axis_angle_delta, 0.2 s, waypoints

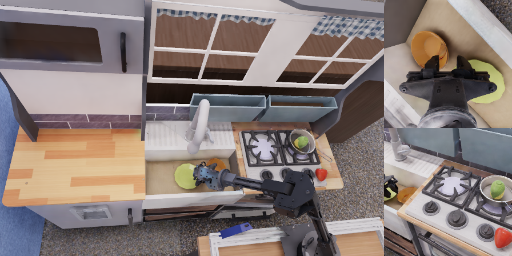R 274 262 -54, 29 -30 -91, -61 68 -42, 29. Camera -11 497 814, 47 -19 -86, -8 -98 18

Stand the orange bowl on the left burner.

position: 0.1 -0.1 -0.4; rotation: -0.44 0.61 -0.66 0.4; gripper: 2.8
